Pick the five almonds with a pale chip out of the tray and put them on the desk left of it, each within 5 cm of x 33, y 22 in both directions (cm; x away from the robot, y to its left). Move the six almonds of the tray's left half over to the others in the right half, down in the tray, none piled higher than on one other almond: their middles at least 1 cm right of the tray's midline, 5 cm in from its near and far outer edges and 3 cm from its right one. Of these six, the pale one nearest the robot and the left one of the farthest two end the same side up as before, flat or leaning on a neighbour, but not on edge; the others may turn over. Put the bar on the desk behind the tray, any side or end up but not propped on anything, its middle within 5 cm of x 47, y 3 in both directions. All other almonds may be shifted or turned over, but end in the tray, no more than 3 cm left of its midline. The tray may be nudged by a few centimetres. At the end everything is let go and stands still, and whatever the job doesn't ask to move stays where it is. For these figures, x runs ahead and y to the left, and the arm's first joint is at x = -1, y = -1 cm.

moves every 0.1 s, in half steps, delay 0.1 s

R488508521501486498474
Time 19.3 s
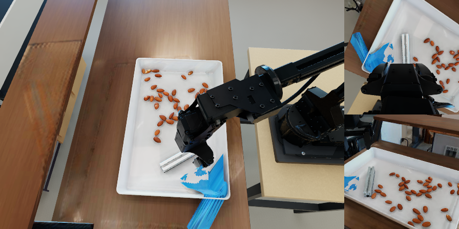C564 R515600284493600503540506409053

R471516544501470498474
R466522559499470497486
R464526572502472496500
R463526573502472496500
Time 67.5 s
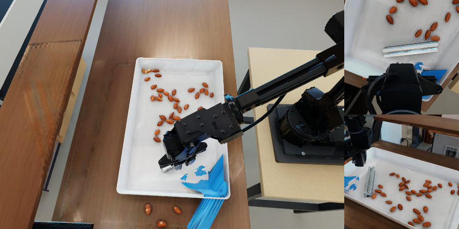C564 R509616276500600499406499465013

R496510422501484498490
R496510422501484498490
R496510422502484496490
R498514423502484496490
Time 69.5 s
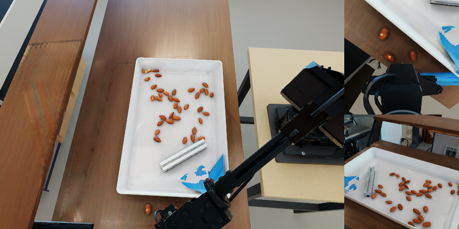C564 R507630247500600499416500446013

R504512500
R504510500
R504508500
R503506499
hold
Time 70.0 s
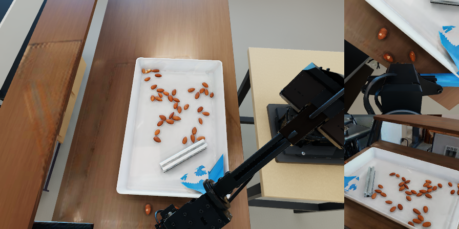C564 R507631247501600499416500446013

hold
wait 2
R498500499500500500514
R500500500501500498508
R500500500501500498505
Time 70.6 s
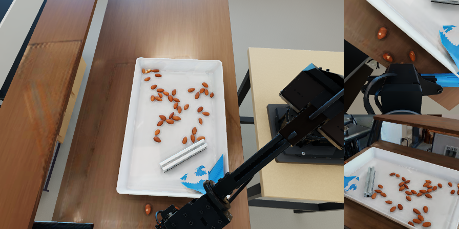C564 R508632247501600499416501445018

hold
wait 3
R498466499499500502500
R495434497497500505500
R490422506495508506500
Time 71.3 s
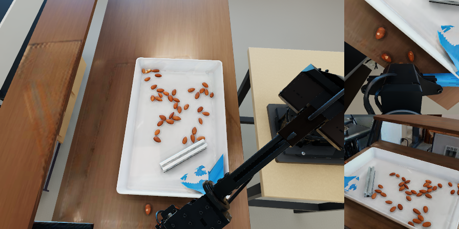C564 R508631248503600501416503445021

R488422519493514505500
R486446542494514504500
R482470563494516504500
R480484575495518502500
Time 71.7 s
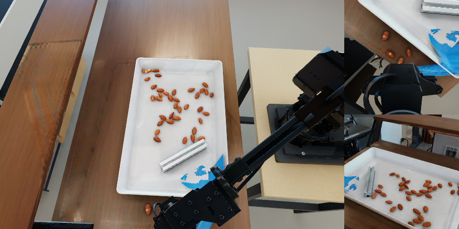C564 R506619251500600498414499449021

R483492579495518502500
R482494576492518503500
R484492577493518501500
R483492579495518502500
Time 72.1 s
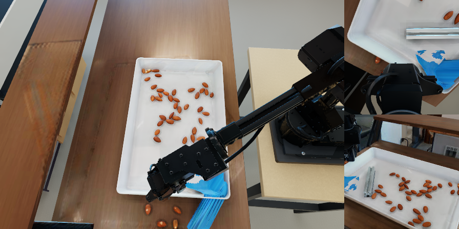C564 R504619266500600496410498457021

R483494579494518504500
R483494579495518502500
R483494579495518502500
R483498579493518501500
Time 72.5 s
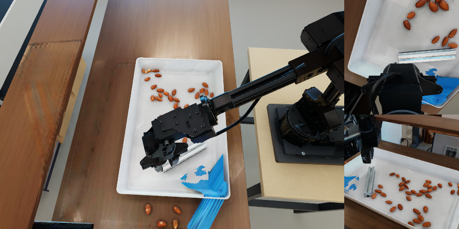C564 R500618280499600494406497465021

R483502579493518501500
R483502579496518500500
R488500579496520498500
R488498579496518500500
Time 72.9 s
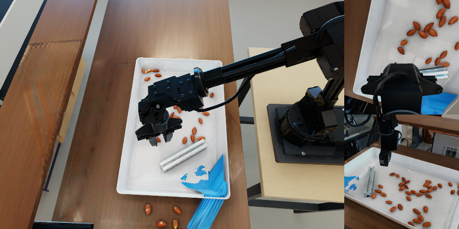C564 R497619294498600491403495474021

R483496579494518504500
R483498579492520503500
R485498580493518501500
R487498581496518500500
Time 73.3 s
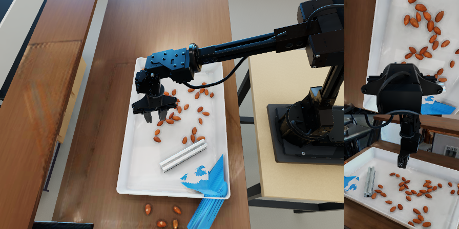C564 R493618308495599488402493484021

R487500581496518500500
R486502578495518502500
R486504578495518502500
R488506579493518501500
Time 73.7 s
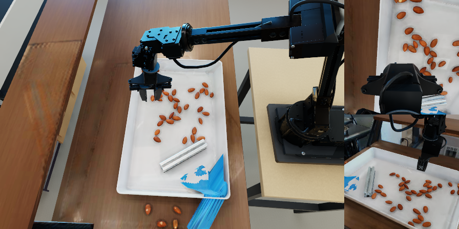C564 R490618322493599486401492493021

R489508577493516501500
R495506551496512500500
R497508543497512501500
R494510539497510501500
